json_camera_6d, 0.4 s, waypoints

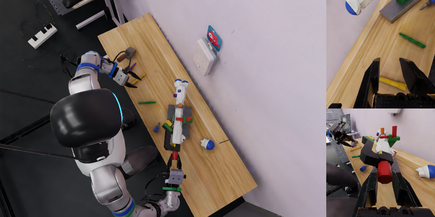R 47 193 945, 8 -91 41, 99 11 4, 22. L -118 -117 1076, 83 37 42, -50 84 23, 35. Camera 1067, 0 -27 -96
{"right": {"position": [0.047, 0.193, 0.945], "rotation": [0.084, -0.404, -0.911, 0.993, 0.110, 0.043], "gripper": 0.022}, "left": {"position": [-0.118, -0.117, 1.076], "rotation": [0.270, 0.400, -0.876, -0.496, 0.838, 0.229], "gripper": 0.035}}

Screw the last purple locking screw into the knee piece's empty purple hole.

{"right": {"position": [0.047, 0.193, 0.945], "rotation": [0.083, -0.403, -0.912, 0.993, 0.111, 0.042], "gripper": 0.000}, "left": {"position": [-0.142, -0.148, 1.088], "rotation": [0.498, -0.126, -0.858, 0.108, 0.991, -0.083], "gripper": 0.035}}
